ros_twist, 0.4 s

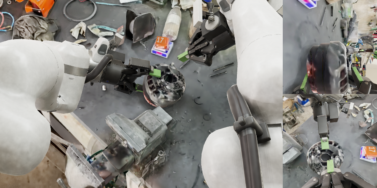R 699 -97 162, -10 69 -71, 99 15 1, 0. L 676 -20 58, 11 -91 -40, 5 -39 92, 88. Camera 68 -66 956, 53 7 -85, 14 -99 0

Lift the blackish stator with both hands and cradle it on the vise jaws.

right_twist: {linear: {x: 0.000, y: 0.000, z: 0.000}, angular: {x: 0.00, y: 0.00, z: 0.00}}
right_gripper: {position: 0.000}
left_twist: {linear: {x: 0.003, y: -0.008, z: 0.026}, angular: {x: -0.06, y: -0.02, z: 0.00}}
left_gripper: {position: 0.088}
